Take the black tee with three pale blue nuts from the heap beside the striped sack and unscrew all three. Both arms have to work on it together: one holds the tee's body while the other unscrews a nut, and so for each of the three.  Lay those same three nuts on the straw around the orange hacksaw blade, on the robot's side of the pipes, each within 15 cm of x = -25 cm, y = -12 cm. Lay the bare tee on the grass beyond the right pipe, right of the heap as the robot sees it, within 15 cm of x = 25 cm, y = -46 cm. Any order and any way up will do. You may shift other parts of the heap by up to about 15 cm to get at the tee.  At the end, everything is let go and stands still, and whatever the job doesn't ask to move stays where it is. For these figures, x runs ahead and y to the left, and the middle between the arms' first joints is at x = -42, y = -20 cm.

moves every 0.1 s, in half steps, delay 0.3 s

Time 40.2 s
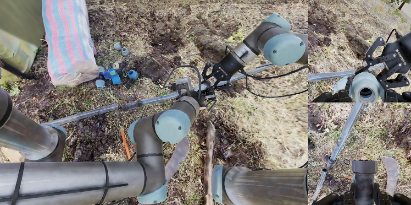C565 R549645340445579473568523430034 L545634333547560565583444491053

L486484477
L484482475
L482480474
L486486477
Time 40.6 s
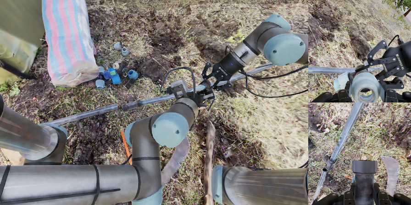C565 R549645340445579473568523430034 L543632330547559565578438500053

L490490483
L493496490
L496500493
L497500495
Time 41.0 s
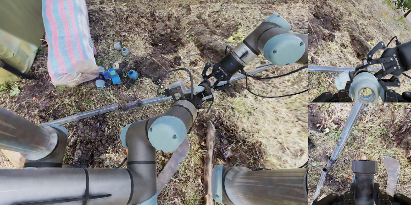C565 R549645340445579473568523430034 L541629328547559565578437500053

hold
hold
hold
hold
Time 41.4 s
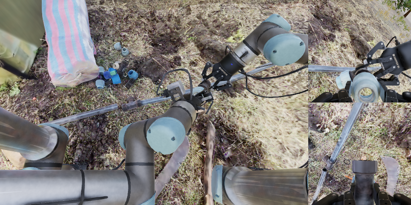C565 R549645340445579473568523430034 L540629327547559565578437500053

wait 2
L499512498499502504490
L491542489498510514490
L476590475496524530490
L456644458493538548490
L428696438490554566490
L396736419486566579490
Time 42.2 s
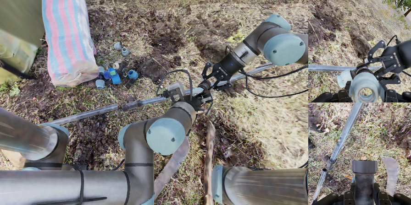C565 R549645340445579473568523430034 L540630326547560565579438500053

L409694433488554565490
L383710419482562570490
L354716405477570573490
L379672422479556559490
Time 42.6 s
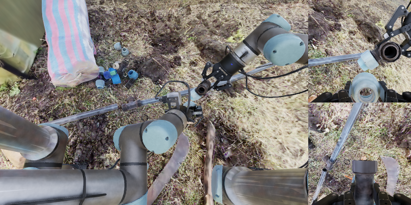C565 R549645340445579473568523430034 L533651319542573553590459484053

L349682408474564561490
L325680397468568562490
L357640416474554549490
L337638406467558551490
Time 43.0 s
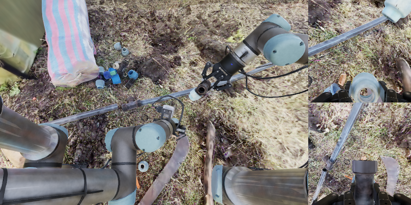C565 R549645340445579473568523430034 L518675309531587537591483462053

L330624404466558548490
L326614403462556545490
L336596410464550540490
L371570428471538529490
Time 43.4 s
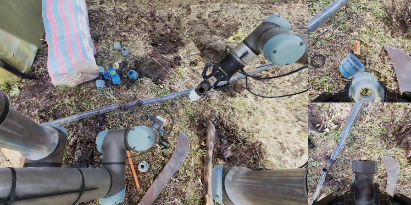C565 R549645340445579473568523430034 L500694298517596520581498442053

L412544452480526519490
L448524471489516511490
L473512486494508507490
L487506494
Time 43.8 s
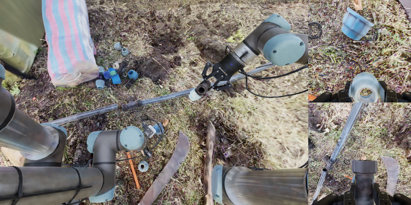C565 R549645340445579473568523430034 L483705288504600505568501427053

L495504496
L496504499
hold
hold
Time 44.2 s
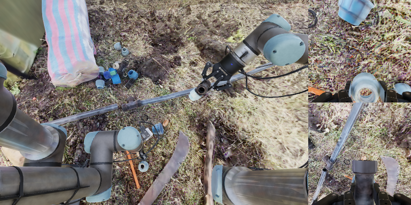C565 R549645340445579473568523430034 L476708285500600500563500423053

hold
hold
hold
R500498500494500507490 L502506501
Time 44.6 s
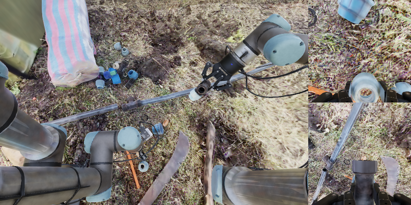C565 R549645340445579473568523430034 L476708285499600500563501423053

R498496501490500514490 L502514501
R497492503482498526490 L502520501
R496488505477496537490 L502526501
R495484505471496544490 L502522501500500500514
R494482507468496549490 L502518501500500500511
R494480507466496553490 L502510501500500500511
R494480507466496555490 L500506500500500500511
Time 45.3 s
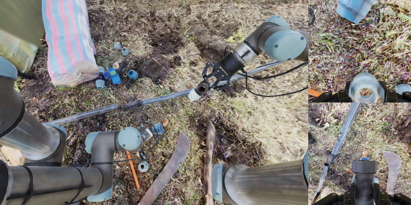C565 R549644340438572467566524429034 L476710285499600500563500423053

R496480507466496555490 L500496500500500500511
R496480507466496555490 L500488500
R495480509467496551490 L500478500500514500500
R496482507470496548490 L500470500500524500500
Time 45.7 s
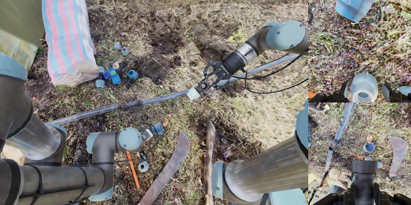C565 R548642340427555458563527427034 L476712285499600500563500423065

R498484508474498540490 L502470499501532498500
R498486508475498537490 L502470499501536498507
R498486506478498533490 L502470499501538498507
R498488506479498531490 L502472501500536500507
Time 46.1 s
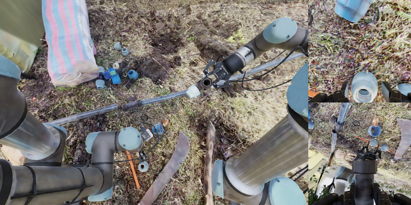C565 R547640341418528450557530424034 L476710285499600500560501420064

R498490506482498528490 L500474500500534500507
R498490506484498527490 L502476501500532500500
R499490504484498527490 L502478501500532500500
R499490504485498525490 L502480501500530500500
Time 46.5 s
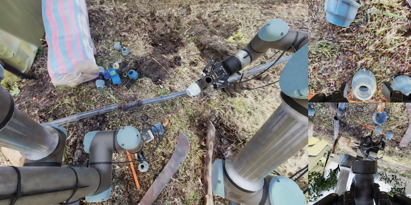C565 R547638342416511447554531421034 L476707285500600500547500412069

R499492504485498525490 L502480501500528500500
R499492504486498521490 L502484501500526500500
R499492504485498525490 L502488499500518500500
R499490504482498526490 L502490499500512500500
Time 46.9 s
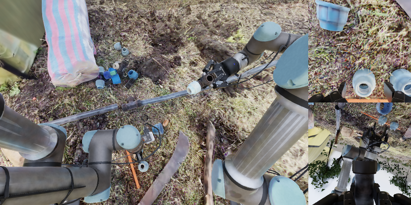C565 R547637342416500446551531420034 L476705285499600500537500407071

R499490504481498530490 L502494499501506498500
R499490502485498525490 L502496499
R499492504485498525490 L502496501
R499492504485498523490
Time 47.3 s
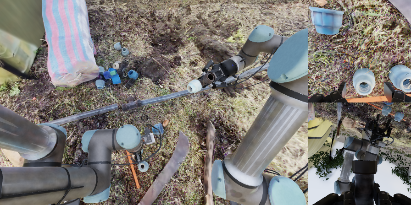C565 R546636343417486446548531418034 L476703285499600500527500404071

R499492504485496525490
R499490504482496526490
R499490504482496526490
R499490504482498526490
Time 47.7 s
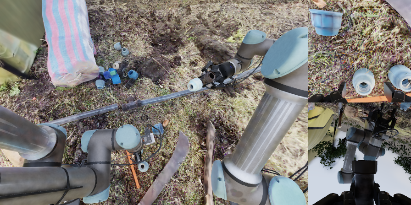C565 R546635343419476446546530417034 L476703285500600500526500404071

R499490504482498526490
R499490504482498528490
R499490504482498528490
R499490504482498528490
